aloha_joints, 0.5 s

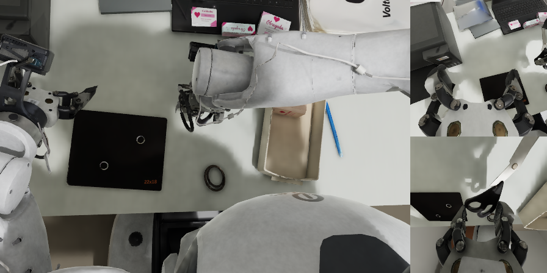R joints 18 -97 -40 -85 105 53 1, 324 57 87, 0 0 -100, -8 -100 0, 65. L joints 110 -79 -122 -134 51 -30 -61, 353 341 208, 78 -23 -58, -30 -95 -1, 120. Camera 143 189 861, 15 -18 -97, -2 -98 18
[1.918, -1.377, -2.131, -2.339, 0.883, -0.528, -1.067, 1.00, 0.321, -1.692, -0.696, -1.489, 1.834, 0.918, 0.023, 0.54]

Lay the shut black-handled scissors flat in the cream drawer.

[1.918, -1.377, -2.131, -2.339, 0.883, -0.528, -1.067, 1.00, 0.541, -1.421, -0.846, -2.003, 1.828, 0.752, -0.102, 0.43]
